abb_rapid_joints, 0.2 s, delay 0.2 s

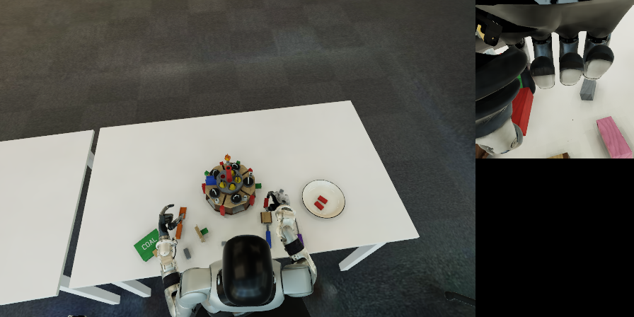R joints -12 -22 20 -15 -59 38 42, 337 -105 73, 11 43 -90, -98 21 -2, 39, tips -14 -72 137, -15 -123 135, 2 -82 86, 16 -84 82, 28 -86 76. L joints 17 19 20 -4 -14 2 -10, 297 258 116, 71 -69 15, 70 71 -5, 48, tips 13 67 138, 11 128 135, 17 82 84, 30 83 78, 44 87 71. Camera -136 10 1121, 56 0 -83, -2 -100 -2
T_ROB_R: MoveAbsJ [-12.3,-21.6,20.4,-15.0,-59.1,38.3,42.4], vmax, fine, tool0;
T_ROB_R: g_MoveTo 38.5;
T_ROB_R: Set_thumb [-13.6,-71.7,136.9];
T_ROB_R: Set_index [-14.8,-123.0,135.2];
T_ROB_R: Set_middle [1.6,-82.4,85.8];
T_ROB_R: Set_ring [15.6,-84.0,81.6];
T_ROB_R: Set_little [28.3,-86.4,75.8];
T_ROB_L: MoveAbsJ [16.9,18.7,19.8,-4.5,-14.2,2.0,-10.5], vmax, fine, tool0;
T_ROB_L: g_MoveTo 48.2;
T_ROB_L: Set_thumb [13.1,66.9,138.2];
T_ROB_L: Set_index [10.5,128.5,135.4];
T_ROB_L: Set_middle [17.0,81.7,84.4];
T_ROB_L: Set_ring [30.2,83.3,78.2];
T_ROB_L: Set_little [43.8,86.8,71.1];

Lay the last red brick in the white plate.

T_ROB_R: MoveAbsJ [-14.3,-17.6,11.7,-17.2,-61.5,45.7,33.2], vmax, fine, tool0;
T_ROB_R: g_MoveTo 0.0;
T_ROB_R: Set_middle [1.6,-82.4,85.9];
T_ROB_L: g_MoveTo 47.6;
T_ROB_L: Set_thumb [13.1,66.7,138.2];
T_ROB_L: Set_ring [30.1,83.3,78.2];
